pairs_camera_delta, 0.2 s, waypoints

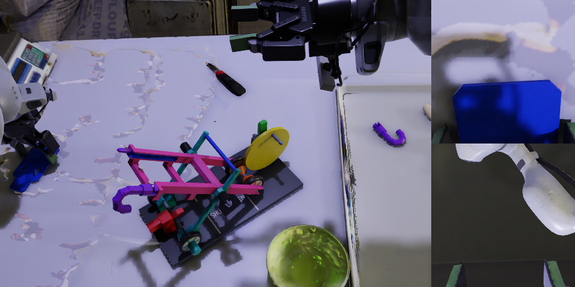R 30 -170 651, -98 8 19, -6 78 -62, 64. L -447 35 1109, 10 65 76, 94 18 -28, 88. Camera 846, -9 -62 -78

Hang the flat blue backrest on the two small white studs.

R: grip=+1 | L: position x=+1 y=-1 z=-4 rotation rx=-0.2 ry=+0.0 rz=+0.1 grip=-1
